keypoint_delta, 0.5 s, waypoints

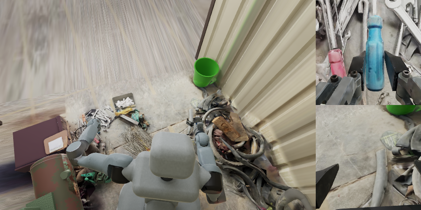R 340 1392 635, -1 57 82, 100 -2 3, 101. L -524 1563 582, -23 95 22, 73 1 68, 25. Camera 1625, 2 88 48, 100 -2 0

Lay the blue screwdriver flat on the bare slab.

L583447509480492503514493541
